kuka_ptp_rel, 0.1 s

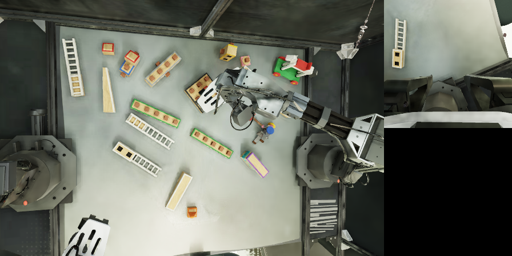R joints -27 35 -16 -1 71 -156, 235 -18 50, 0 1 -100, 65 -76 0, 34. L joints -32 -30 35 -1 85 -5, -104 301 197, -5 -1 -100, -91 41 4, 50. Camera 144 198 711, -3 -24 -97, 1 -97 24

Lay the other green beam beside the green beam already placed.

R: PTP_REL {A1 0.06, A2 -0.35, A3 -0.20, A4 0.00, A5 0.60, A6 0.06}
R: GRIP(35.0)
L: PTP_REL {A1 3.09, A2 2.28, A3 -1.92, A4 0.03, A5 -0.27, A6 3.24}
L: GRIP(50.0)
